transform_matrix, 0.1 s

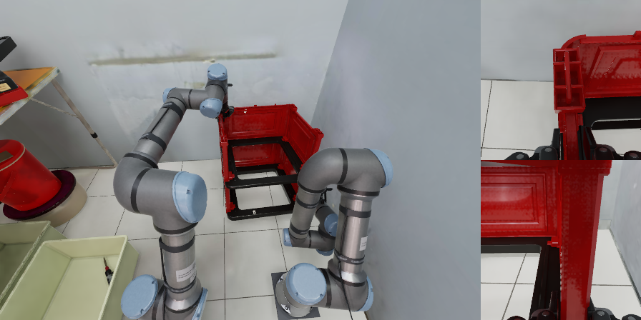R 447 -420 185, 88 6 -46, 5 -100 -2, 26. L 719 1 475, 37 4 -93, 5 -100 -2, 26. Camera -129 -55 1062, 68 -3 -73, -6 -100 -1
right matrix: 0.463 0.053 0.885 0.447 0.006 -0.998 0.057 -0.420 0.886 -0.021 -0.462 0.185; gripper: 0.026
left matrix: 0.928 0.050 0.369 0.719 0.038 -0.998 0.040 0.001 0.370 -0.023 -0.929 0.475; gripper: 0.026

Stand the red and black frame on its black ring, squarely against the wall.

right matrix: 0.432 0.037 0.901 0.460 -0.002 -0.999 0.042 -0.421 0.902 -0.020 -0.431 0.169; gripper: 0.000
left matrix: 0.912 0.040 0.409 0.729 0.028 -0.999 0.036 -0.005 0.410 -0.022 -0.912 0.473; gripper: 0.000
